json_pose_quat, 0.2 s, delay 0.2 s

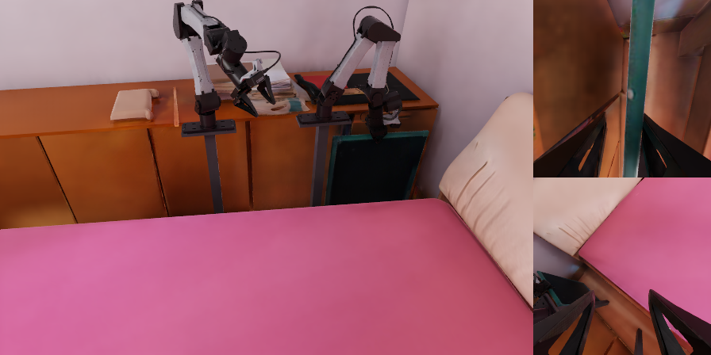R 292 -49 423, 50 55 -67, 57 -79 -23, 70. L -34 489 72, -22 27 -94, 97 3 -22, 44. Camera 1296 -175 926, -79 10 -61, 14 99 -1
{"right": {"position": [0.292, -0.049, 0.423], "rotation": [0.222, -0.881, -0.240, -0.343], "gripper": 0.070}, "left": {"position": [-0.034, 0.489, 0.072], "rotation": [0.176, -0.698, -0.694, -0.017], "gripper": 0.044}}

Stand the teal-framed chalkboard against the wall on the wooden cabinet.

{"right": {"position": [0.292, -0.049, 0.424], "rotation": [0.222, -0.881, -0.239, -0.343]}, "left": {"position": [-0.039, 0.499, 0.066], "rotation": [0.102, -0.712, -0.685, -0.115], "gripper": 0.026}}
